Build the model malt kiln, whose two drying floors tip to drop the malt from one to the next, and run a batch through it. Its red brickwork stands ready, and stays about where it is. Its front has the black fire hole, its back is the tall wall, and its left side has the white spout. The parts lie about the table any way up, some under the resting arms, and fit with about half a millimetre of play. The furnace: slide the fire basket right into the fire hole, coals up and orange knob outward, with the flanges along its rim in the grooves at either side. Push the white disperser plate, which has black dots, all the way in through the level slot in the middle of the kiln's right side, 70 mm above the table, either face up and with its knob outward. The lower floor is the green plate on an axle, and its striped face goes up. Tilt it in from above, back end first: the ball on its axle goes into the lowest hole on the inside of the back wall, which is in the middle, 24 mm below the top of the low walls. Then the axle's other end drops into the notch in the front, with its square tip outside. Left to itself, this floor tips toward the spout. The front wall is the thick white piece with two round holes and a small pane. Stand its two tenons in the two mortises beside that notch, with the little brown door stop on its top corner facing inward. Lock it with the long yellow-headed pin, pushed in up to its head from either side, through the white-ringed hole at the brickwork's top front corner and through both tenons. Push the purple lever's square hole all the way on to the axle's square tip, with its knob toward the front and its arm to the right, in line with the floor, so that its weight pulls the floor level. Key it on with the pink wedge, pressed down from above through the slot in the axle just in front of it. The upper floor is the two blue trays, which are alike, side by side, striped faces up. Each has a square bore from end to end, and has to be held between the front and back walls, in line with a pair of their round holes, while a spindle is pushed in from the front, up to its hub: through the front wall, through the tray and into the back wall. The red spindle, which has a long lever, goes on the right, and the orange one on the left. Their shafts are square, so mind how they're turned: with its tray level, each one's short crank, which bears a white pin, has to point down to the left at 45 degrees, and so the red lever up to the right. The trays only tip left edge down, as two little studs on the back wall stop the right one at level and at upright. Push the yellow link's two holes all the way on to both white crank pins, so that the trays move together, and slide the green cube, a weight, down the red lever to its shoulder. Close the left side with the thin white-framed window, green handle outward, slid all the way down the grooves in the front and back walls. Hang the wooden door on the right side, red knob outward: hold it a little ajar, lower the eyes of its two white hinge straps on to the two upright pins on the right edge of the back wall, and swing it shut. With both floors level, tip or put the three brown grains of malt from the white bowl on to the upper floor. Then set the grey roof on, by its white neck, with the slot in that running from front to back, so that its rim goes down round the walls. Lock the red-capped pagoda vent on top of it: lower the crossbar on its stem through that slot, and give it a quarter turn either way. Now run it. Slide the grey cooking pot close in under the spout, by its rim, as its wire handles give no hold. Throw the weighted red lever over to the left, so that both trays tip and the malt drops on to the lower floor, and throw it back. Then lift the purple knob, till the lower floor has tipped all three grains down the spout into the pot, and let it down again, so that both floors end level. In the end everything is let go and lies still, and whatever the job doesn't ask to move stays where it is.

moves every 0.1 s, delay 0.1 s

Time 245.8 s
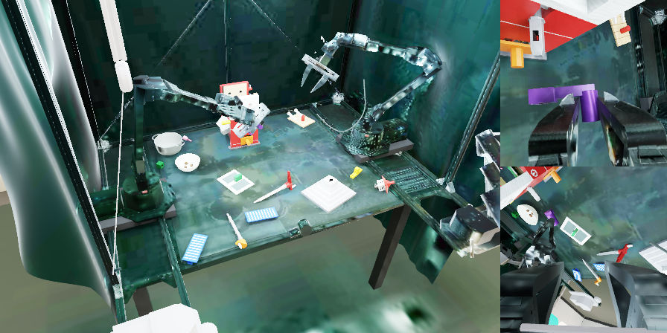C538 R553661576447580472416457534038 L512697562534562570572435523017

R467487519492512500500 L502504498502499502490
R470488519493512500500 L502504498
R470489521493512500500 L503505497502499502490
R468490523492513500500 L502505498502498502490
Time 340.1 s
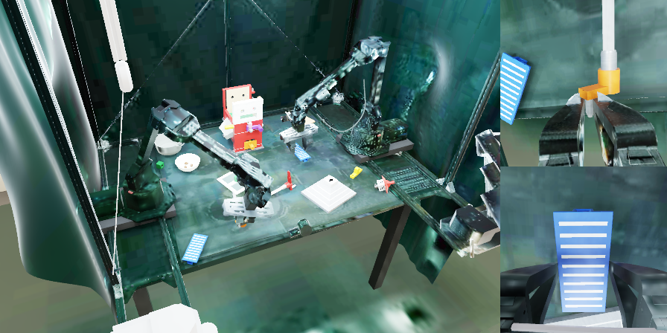C538 R549717549501600501409502458045 L492715450468592521594529519007

R487468506499501505490 L500483525503508502494
R486464506499501505490 L499480530504511503494
R484457507499501505490 L499477537504513504494
R487469506500501504490 L500483526503509502494
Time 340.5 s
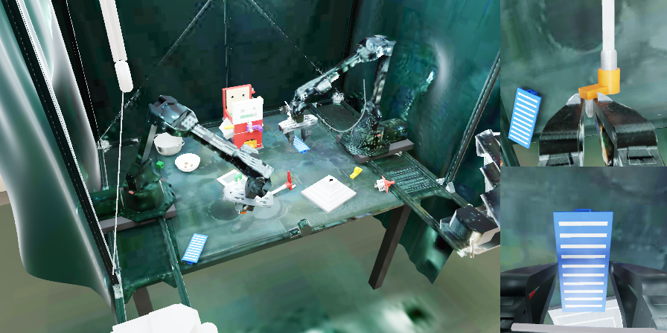C538 R547707550499600501409499458045 L492710460466590529594533509007

R487468506500501505490 L500483525503509502494
R486463507499501505490 L499480530504512503494
R485457509499501506490 L498477537505513504494
R487468507499501505490 L499483527504508502494
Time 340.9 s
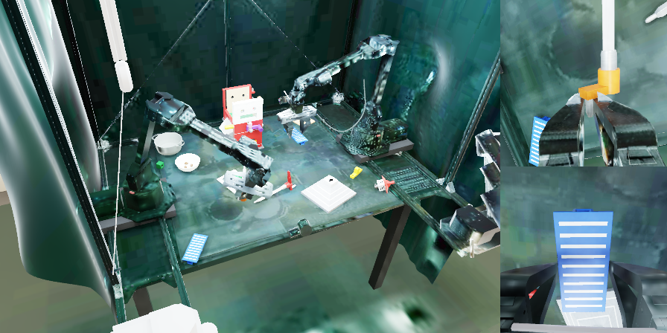C538 R545698551497600500409497458045 L491705471466587536593537498007

R487467507499501505490 L499483526504508502494
R487463507500501505490 L499481530504512503494
R485456509499501506490 L499477537505514504494
R488467507499501506490 L500483527504508502494
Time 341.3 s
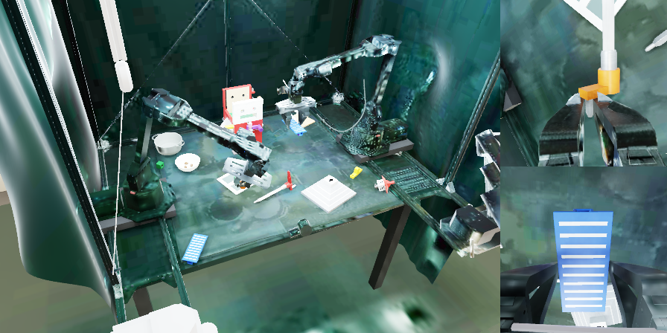C538 R542688553495600500409495458045 L490700481467584544590542487007

R488466508500501506490 L500483527504508502494
R487462509500501506490 L499481531504511503494
R486456510499501506490 L500478537505513503494
R488467509499501506490 L500483527504509501494
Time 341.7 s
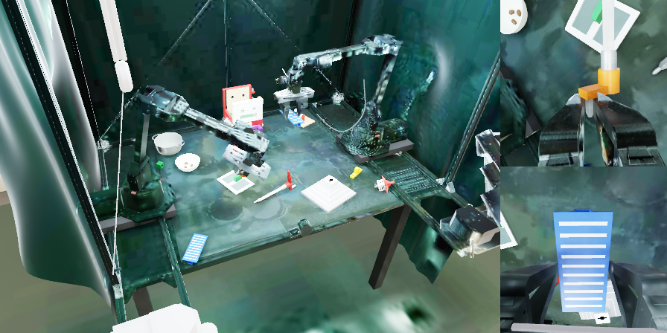C538 R540679554492600499410492458045 L490695492469580551586547478007

R485469512499501507490 L500483527504509502494
R480468515499501508490 L500481531504512503494
R476464518499501509490 L500478537505513503494
R482474514499502507490 L500484527504508501494
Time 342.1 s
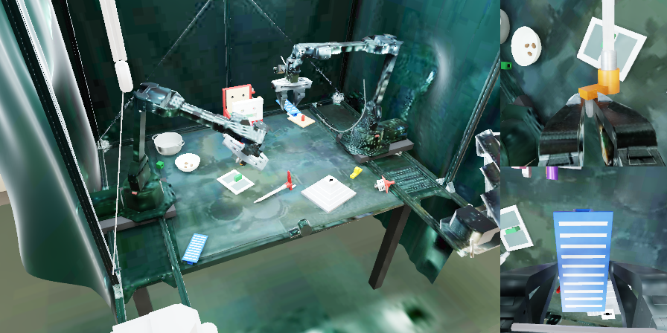C538 R535670558485599498410486458045 L489690502472577557580552469007

R479482516499502508490 L501484527505509502494
R474485519499501510490 L501481531505512503494
R468484524499501512490 L501478537505513503494
R476487519499501509490 L501484527504508501494
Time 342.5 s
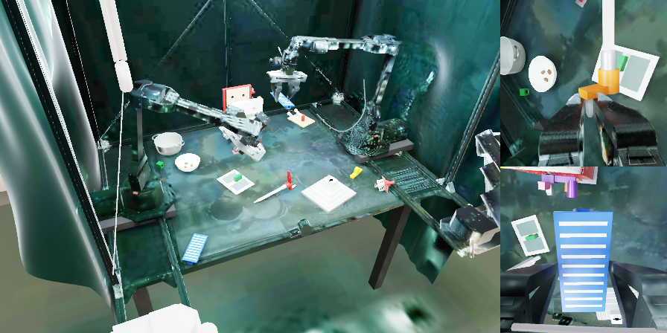C538 R528666562477597496412478459045 L489685513476574563573557461007

R475489518499501509490 L501484527505509502494
R470490521499501511490 L501481530505512503494
R466491526498501513490 L500478537505513504494
R475490520499502510490 L500483527504508501494
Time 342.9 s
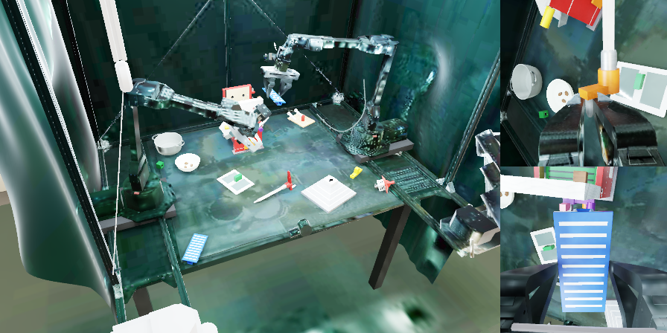C538 R520666568468595494414469459045 L488680523481570568564562455007

R475491520499502509490 L501483527505509501494
R471493521499501511490 L502481530505512503494
R466493527499501513490 L501478537506513504494
R475491522500502510490 L501483527505508502494
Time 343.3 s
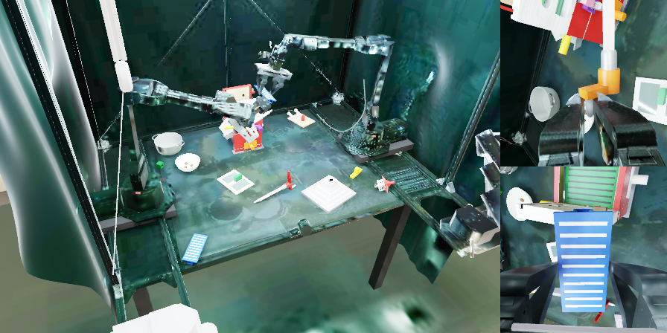C538 R512666574460591492417460460045 L487676534486567573555566449007

R476491521499502510490 L501483527505509502494
R471491522499501511490 L502480530505512503494
R467491527499501513490 L501477537506513503494
R476491522500502510490 L500483526504508501494
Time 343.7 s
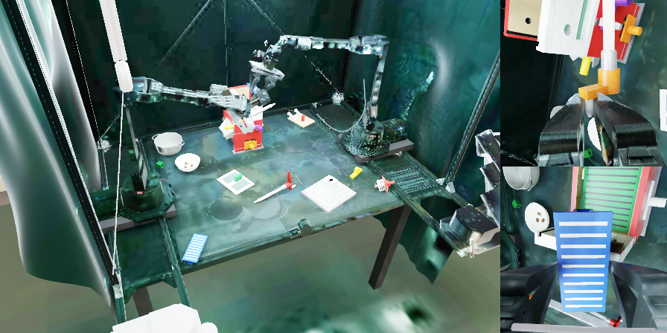C538 R504667580452587491421452461045 L487671544493564577545571446007

R478490520500502509490 L501483525505509502494
R476489519500501510490 L503482525505511503494
R476489520500501510490 L501482527505510502494
R479488520500502509490 L500483525505508501494
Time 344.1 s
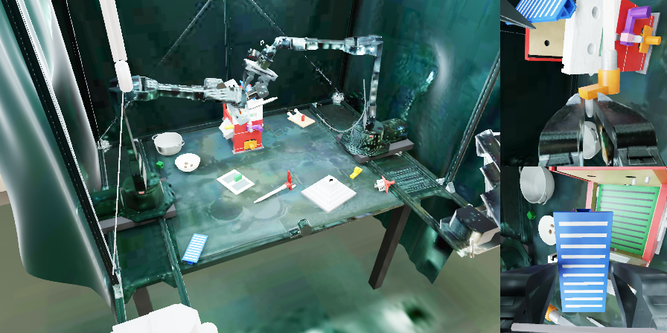C538 R497668584445583490425446462045 L486667553499561579537574444007

R484488516501502507490 L502487516504506501494
R486489511501501506490 L502488512503505501494
R488491508501501505490 L503489511503505501494
R488491508501501505490 L502488511503504500494
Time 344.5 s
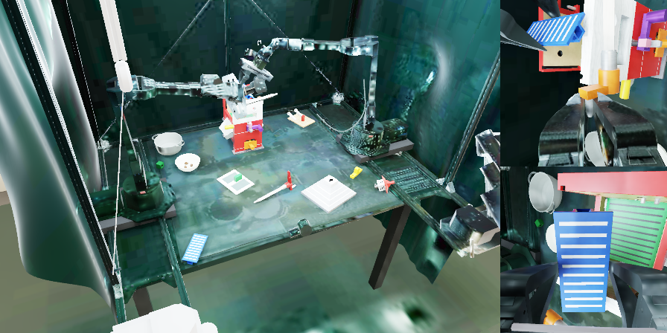C538 R493669586443581490426443463045 L486665558502559581531576443007

R489490507501501505490 L503488510503504500494
R490490507501501505490 L503488509503504499494
R491490507501501505490 L503488509503504499494
R490489507501500505490 L503488508502504499494
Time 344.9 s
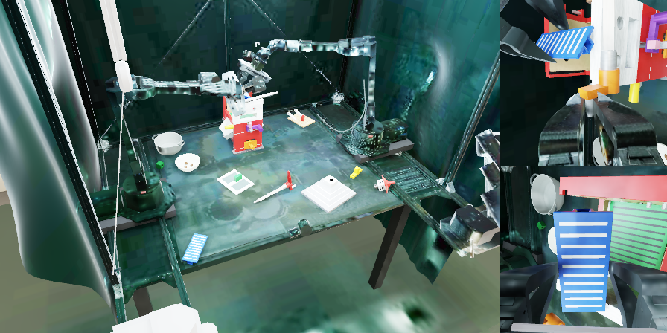C538 R491670587441580490427442464045 L486663561504558581528577443007

R491490506501500504490 L503489507502503500494
R493489507502501504490 L504490504
R495490507502501503490 L504491502
R496490506502501503490 L505491501502501498494
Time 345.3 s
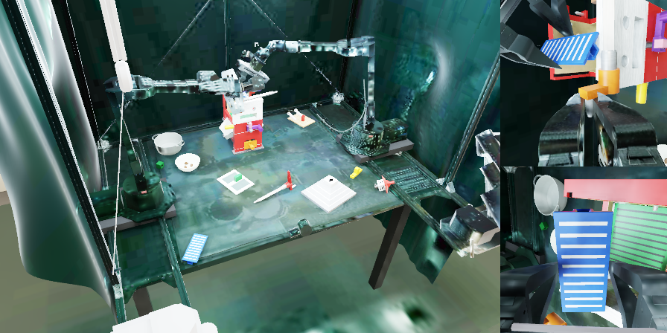C538 R490670587441580490428441464045 L485663563505558581526578443007

R496490506501501503490 L505491501502501498494
R496490506501501503490 L505491501502501498494
R496490506501501503490 L505491501502501498494
R496490505 L504492501
R498492504 L503495500
